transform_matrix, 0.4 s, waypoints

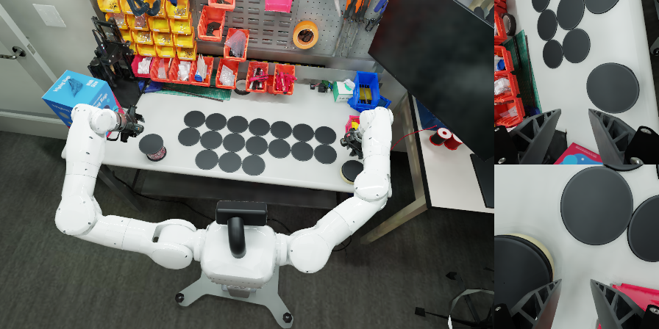R 519 -484 66, 9 1 -100, 97 20 9, 32. L 495 448 222, 50 -17 -85, -80 27 -53, 32. Camera -194 -13 1202, 48 1 -88, 5 -100 2
right matrix: -0.203 0.975 0.094 0.519 0.979 0.203 0.012 -0.484 -0.007 0.095 -0.995 0.066; gripper: 0.032
left matrix: -0.317 -0.803 0.505 0.495 -0.948 0.268 -0.170 0.448 0.002 -0.533 -0.846 0.222; gripper: 0.032

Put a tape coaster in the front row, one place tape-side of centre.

right matrix: -0.205 0.975 0.089 0.519 0.979 0.205 0.010 -0.488 -0.009 0.089 -0.996 0.058
left matrix: -0.317 -0.803 0.504 0.495 -0.948 0.268 -0.170 0.448 0.001 -0.532 -0.847 0.221
